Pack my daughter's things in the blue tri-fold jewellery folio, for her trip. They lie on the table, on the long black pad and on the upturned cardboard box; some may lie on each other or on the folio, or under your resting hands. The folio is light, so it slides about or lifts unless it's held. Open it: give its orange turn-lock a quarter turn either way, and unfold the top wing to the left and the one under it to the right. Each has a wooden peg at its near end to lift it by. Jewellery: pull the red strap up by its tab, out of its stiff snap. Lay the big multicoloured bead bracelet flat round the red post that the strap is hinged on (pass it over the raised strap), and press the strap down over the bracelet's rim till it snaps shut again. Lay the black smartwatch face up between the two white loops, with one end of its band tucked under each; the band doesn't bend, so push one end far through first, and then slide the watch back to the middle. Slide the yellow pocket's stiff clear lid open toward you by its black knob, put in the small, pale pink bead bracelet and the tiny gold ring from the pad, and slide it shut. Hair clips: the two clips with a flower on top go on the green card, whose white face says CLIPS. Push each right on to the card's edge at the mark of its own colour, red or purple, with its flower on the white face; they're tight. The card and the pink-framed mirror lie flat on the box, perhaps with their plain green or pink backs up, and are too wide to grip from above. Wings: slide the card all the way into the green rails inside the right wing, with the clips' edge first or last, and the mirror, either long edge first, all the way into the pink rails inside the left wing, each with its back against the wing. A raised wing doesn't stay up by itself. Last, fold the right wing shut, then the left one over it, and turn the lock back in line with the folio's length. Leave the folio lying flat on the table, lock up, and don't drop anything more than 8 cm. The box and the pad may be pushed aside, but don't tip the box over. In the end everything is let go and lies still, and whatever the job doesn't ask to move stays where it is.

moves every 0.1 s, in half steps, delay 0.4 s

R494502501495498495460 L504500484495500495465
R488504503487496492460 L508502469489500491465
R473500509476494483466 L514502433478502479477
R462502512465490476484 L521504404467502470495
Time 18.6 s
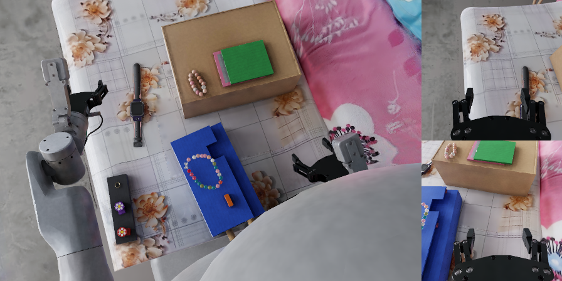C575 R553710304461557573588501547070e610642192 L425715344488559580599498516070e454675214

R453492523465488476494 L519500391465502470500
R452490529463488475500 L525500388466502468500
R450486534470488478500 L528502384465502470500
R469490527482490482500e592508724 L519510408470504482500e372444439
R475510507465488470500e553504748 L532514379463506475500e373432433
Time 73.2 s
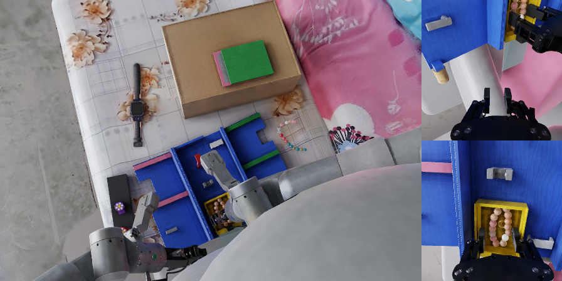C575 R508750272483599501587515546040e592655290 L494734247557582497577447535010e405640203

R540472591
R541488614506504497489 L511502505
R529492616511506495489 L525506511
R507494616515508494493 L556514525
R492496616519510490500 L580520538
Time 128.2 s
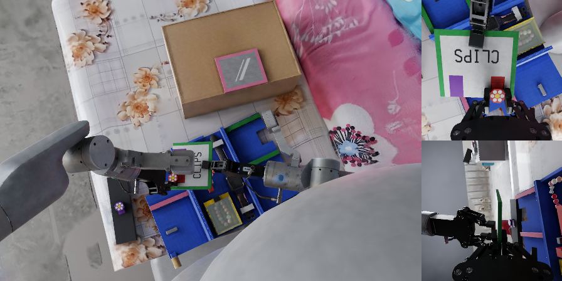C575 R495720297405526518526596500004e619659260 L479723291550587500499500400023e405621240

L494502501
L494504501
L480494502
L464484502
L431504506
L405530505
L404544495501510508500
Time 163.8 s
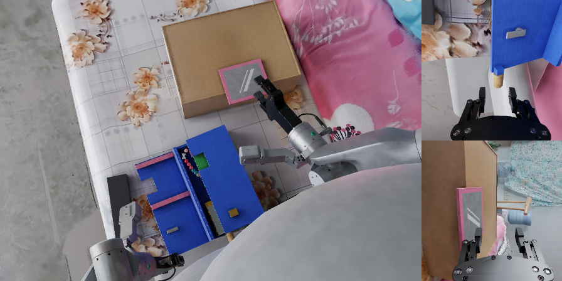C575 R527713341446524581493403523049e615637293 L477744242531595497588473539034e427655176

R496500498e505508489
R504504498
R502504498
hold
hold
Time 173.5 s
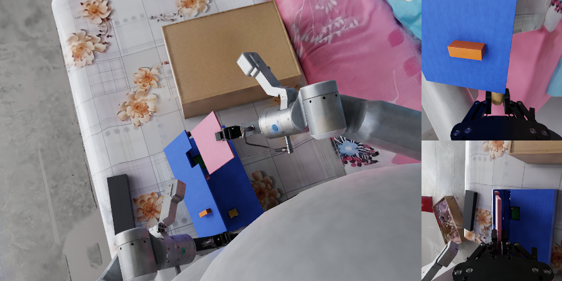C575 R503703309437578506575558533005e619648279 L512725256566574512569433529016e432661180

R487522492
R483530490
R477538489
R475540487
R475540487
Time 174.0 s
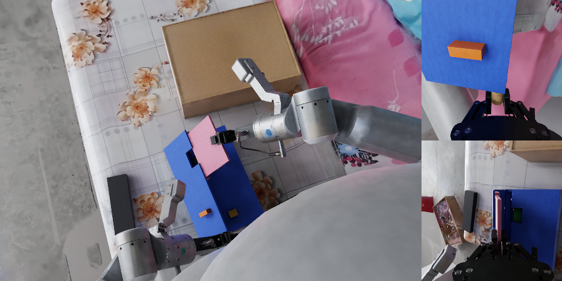C575 R500708308437577506575558532005e616651278 L512725256567574512569433529016e432661180

R475540487
R475540487
R475540489
R475542489e472524485
R485528492e482518486
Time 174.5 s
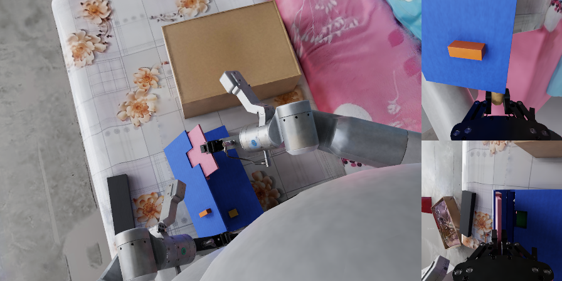C575 R494717305437577506575558532005e611656277 L512725256567574512569433529016e432661180

R493516495
R496510498
R494510497
R496508498
R500506498
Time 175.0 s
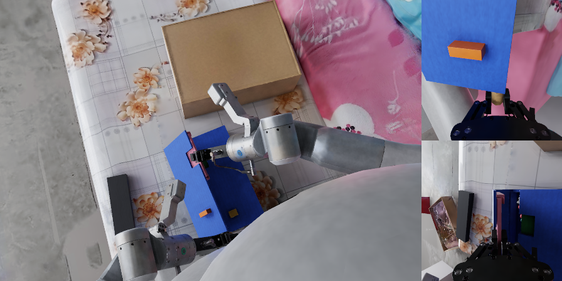C575 R489725303437577506575558532005e605660276 L512725256567574512569433529016e432661180

R502506500
R502506500
R502506500
R502506500
R502506500
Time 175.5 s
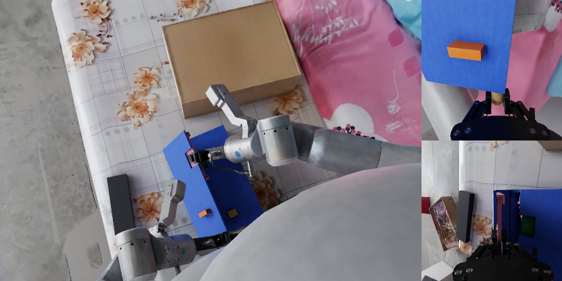C575 R488725303437577506574559532005e605661275 L512725256566574512569433529016e432661180

R502506500
R502506500
R502506500
R502506500
R502506500
R502506500
R502506500500500500514
R502506500500500500513
R502504498500500500510
R502504498
R502504498
R502504500
R502504500
R512486503
R521470507
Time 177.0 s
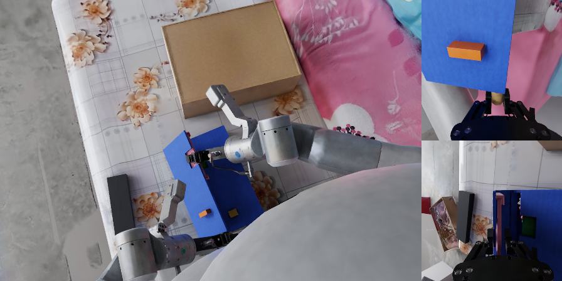C575 R488726303436577506574559532016e605660275 L512725256567574512569433529016e432661180

R526464515
R526464515
R523476513504492498534 L511504505498500502490
R519490508506486499534 L523508509498498504490
R529494509512472499523 L535516514497500506490
R541492509518458498507 L538524517497500510490
R550492516521456496500 L542536521497500510490
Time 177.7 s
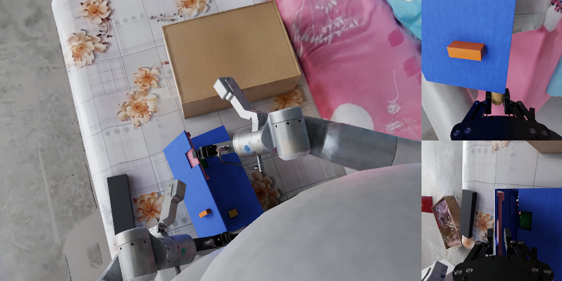C575 R493718304436577505574559533022e609657276 L513725256566574512569434529016e433662181

R548490516521454496500 L544544521495500509490
R550492516523452497500 L534546518495500509490
R550490518523452497500 L526544515497500510490
R550490516521452496500 L515534512497500508490
R548488516520452498500 L509526509
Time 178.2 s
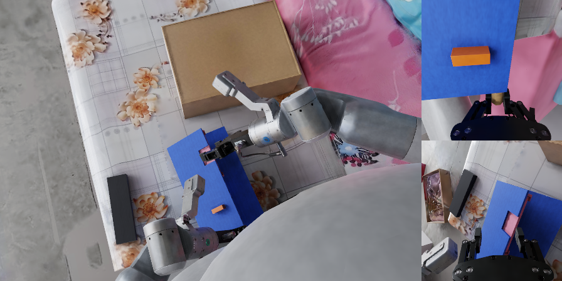C575 R501715304436577493557552563050e615649282 L521732259560579509574441532016e442668186

R545490513520454498500 L503514506500500502516
R539492513520454498500 L501504506500498502516
R531494508518452500500 L499500506500498500513
R530496505518450500500 L498500504
R524498501516450500500 L488484501
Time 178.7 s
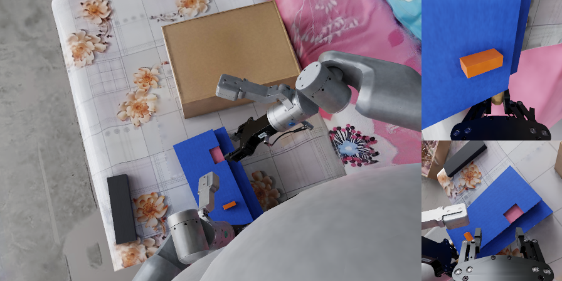C575 R512713306443580480520537591050e618637290 L526742261555584506578447533017e449672192

R516498498514452502500e484490516 L478468497
R509498495514450504500e480496516 L447446490
R503500490512450503500 L422432481
R500504486512450501500 L390444479
R496506483512450503500 L374458479
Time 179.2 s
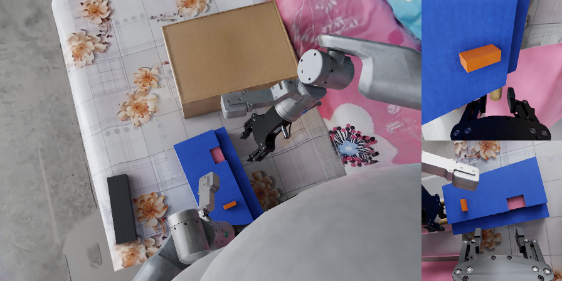C575 R519712305455583468475522594050e617629296 L526740261555584506578447534030e447671191

R490506481510448503500 L364466478
R486508480508448503500 L366466478
R480510478508448503500 L382472480
R481512476508448503500 L397478482
R479512473506446503500 L431484488
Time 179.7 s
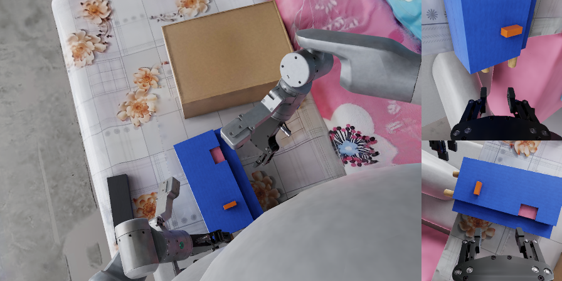C575 R520713300471586458430511570050e608628302 L499725255556583506577446534030e429659182

R481512474506448503500e430480528 L455490493e464454502
R479512475506448503500e428472528 L480494500e473470507
R482510482510446503500 L490498501
R480512478508446503500 L498498504
R481512474506448503500 L497498506
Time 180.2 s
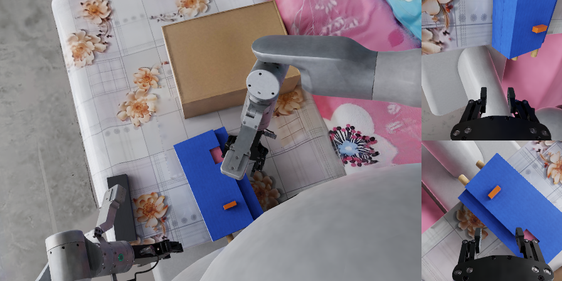C575 R515716293490588453404504529050e593629308 L479719250555583506577446534030e415643176

R479512475508448503500e422474509 L497498506
R481512476508448503500e420466509 L498498504
R490528481506464501500 L498498504e489490509
R498546480504484500500 L498498504e487488509
R506544481e478504495 L497498506
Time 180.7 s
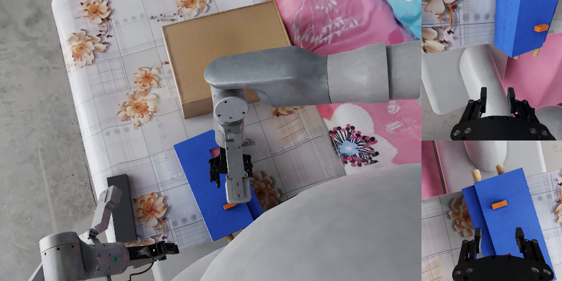C575 R510719286507590457401501484050e578626311 L478719250555584506578447534030e413640177

R508532483e482494500 L499498506
R506514501 L497498506
R502504504 L497498506
R499500506 L497498506
R500500504 L497498506
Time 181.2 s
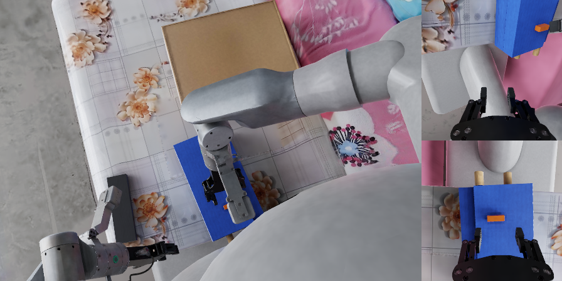C575 R509727280515591462407500463050e566624311 L478719250554584506578447534030e411639178

L497498506
L497498506
L498498504
hold
hold
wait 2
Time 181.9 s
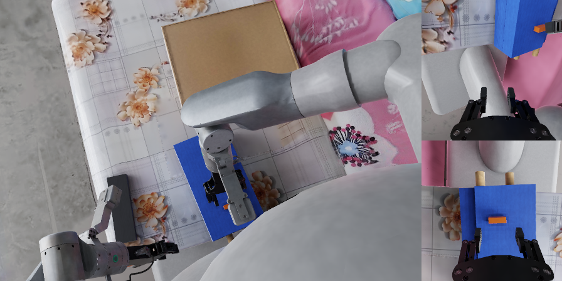C575 R509728280515591463407500463050e565624311 L477719250555584506578447534030e411639178

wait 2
R503518492
R506536485500498500500
R509544473
R509542473498496500500
R506524483498498500460
R503508490498500500460
R498500496498500500463
R500500496498500500472
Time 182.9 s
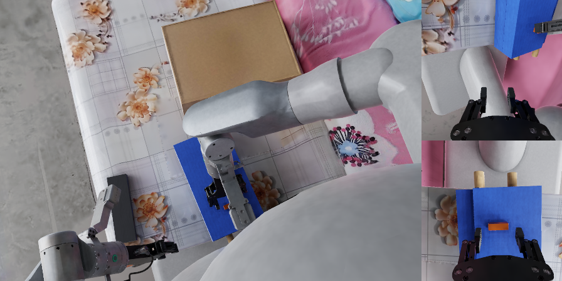C575 R510735278515592464407500462050e564627310 L477719251554584506578447534030e411639178

R500500496500500500472
R500500496500500500472
R500500496500512500490
R500500496498524500490
R500500496498540500490
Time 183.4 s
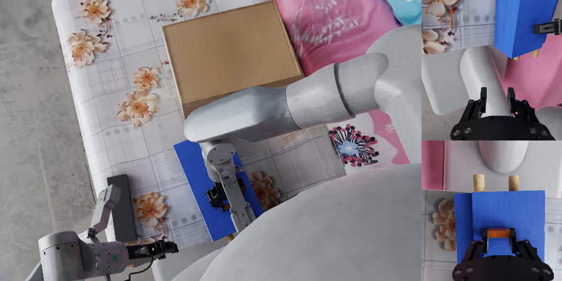C575 R511736277516592463408500462030e564629309 L477719250554584506578447534030e411639178

R500500496498552500490
R500502496500556502490
R502502496500558502490
R502500496498558502490
R500500496498558502490
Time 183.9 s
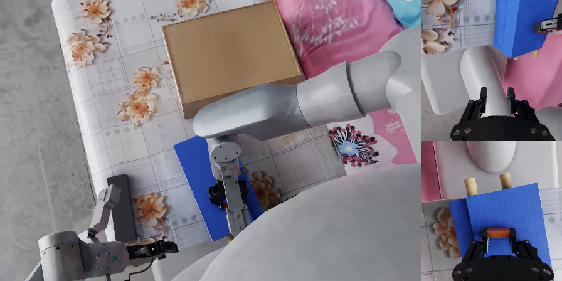C575 R510736277508592461401501483030e570629309 L477719250554584506578447534030e411639178

R500500496498558500490
R502500496498558500490
R502500496500556502490e566532469
R504500496500556502490e565536463
R503500494498558500490
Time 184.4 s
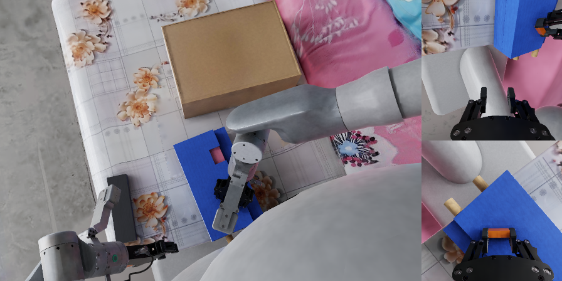C575 R511736277486592463407500536030e586632308 L477719250554584506578447534030e411639178

R503500494498556500490
R502500496498546502490
R504500496498540502490
R502502496498530500490
R503502494498520500490
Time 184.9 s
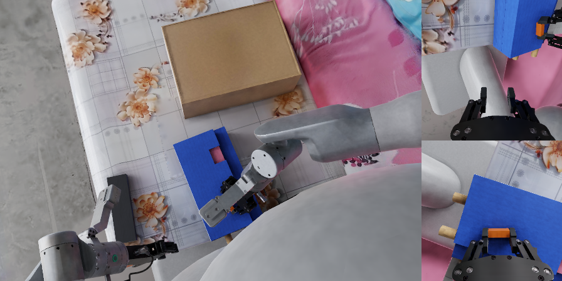C575 R511736277468592477443500582030e601639300 L477719250554584506578447534030e411639178

R502500496498510500518
R502500496498504500518
R502500496500500500515
hold
hold
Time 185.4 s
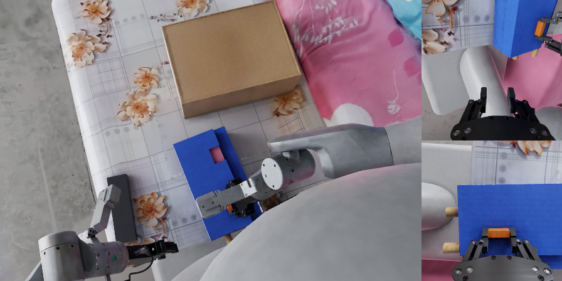C575 R511736277463592485463500593031e607644294 L477719250554584506578447534030e411639178

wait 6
R504488502
R509474505
R524446517
R537426527500498500500
R563438546
